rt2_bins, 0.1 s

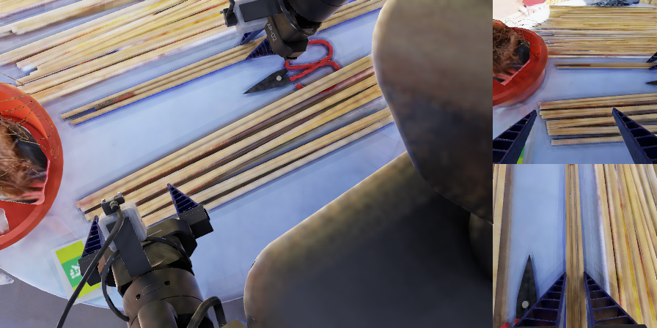R 386 -62 14, 14 60 -79, 98 -22 1, 24. L 247 215 145, 81 -14 -57, -17 -99 0, 103. Camera 86 143 961, 15 -10 -98, -56 -83 0

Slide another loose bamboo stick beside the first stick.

0 129 129 128 128 128 128 255 128 128 128 128 128 128 0
